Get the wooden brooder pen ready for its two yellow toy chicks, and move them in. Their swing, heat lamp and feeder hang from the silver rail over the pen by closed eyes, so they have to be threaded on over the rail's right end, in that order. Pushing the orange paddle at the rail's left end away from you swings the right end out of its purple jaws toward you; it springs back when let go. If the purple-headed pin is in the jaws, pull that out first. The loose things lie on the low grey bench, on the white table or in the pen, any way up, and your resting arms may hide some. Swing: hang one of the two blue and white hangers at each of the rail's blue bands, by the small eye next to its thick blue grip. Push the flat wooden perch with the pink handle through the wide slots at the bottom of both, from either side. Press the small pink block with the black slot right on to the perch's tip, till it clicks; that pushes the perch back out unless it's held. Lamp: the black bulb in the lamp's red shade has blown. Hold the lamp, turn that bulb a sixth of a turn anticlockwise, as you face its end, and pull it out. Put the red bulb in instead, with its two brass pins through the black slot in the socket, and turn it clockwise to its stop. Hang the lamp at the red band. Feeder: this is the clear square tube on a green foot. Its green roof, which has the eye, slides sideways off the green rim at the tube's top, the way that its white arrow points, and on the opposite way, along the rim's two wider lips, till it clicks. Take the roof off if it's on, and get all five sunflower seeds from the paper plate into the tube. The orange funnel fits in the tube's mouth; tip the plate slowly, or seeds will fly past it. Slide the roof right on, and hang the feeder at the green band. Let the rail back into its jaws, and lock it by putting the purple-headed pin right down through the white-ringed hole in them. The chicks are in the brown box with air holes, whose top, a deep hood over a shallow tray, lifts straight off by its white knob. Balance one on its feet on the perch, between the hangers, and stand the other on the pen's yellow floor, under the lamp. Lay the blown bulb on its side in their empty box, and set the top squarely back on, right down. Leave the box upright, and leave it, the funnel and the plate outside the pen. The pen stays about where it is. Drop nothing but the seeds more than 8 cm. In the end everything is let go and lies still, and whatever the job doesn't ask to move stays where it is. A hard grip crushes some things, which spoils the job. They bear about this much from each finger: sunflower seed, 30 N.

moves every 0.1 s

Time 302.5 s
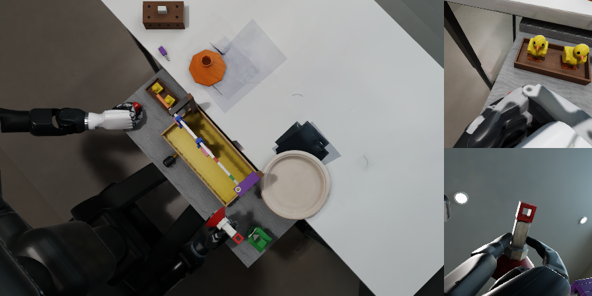C585 R503726219516405527585527546017e432764154 L427786312537567564587499451027e333732289

L499479502
L501477497499491501490
L502480491498483501490
L507490479496476499490e509532473
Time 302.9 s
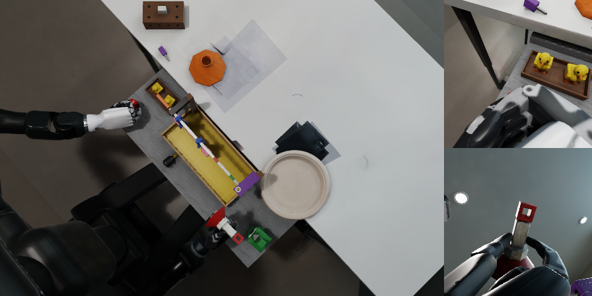C585 R503726219516405527585527546017e432764154 L427779313523568570595501468027e333733287

L510500474494471499490e522548461
L513503472493469498490
L515501473493469497490
L514502476494474497490
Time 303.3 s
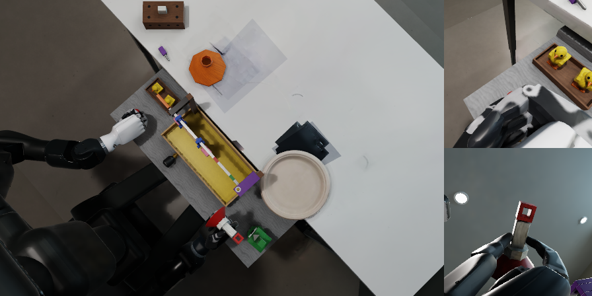C585 R503726219516405527585527546017e432764154 L429781304492573568599501511027e345751272

L513502479495479498490
L510503485496481499490
L509503488496483499490
L508509490497490499490e522514464
